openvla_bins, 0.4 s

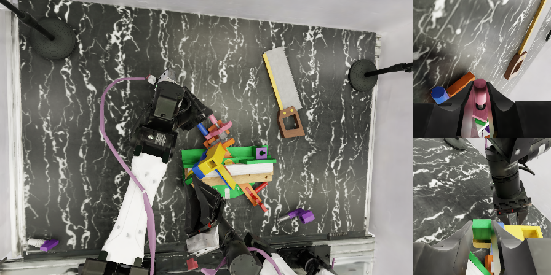R -38 111 568, -61 -78 -17, 76 -51 -39, 21. L -2 -74 667, 48 -42 77, 68 -38 -63, 13. Camera 723, 18 6 -98

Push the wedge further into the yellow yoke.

128 128 128 128 128 128 40 128 128 128 129 129 127 0
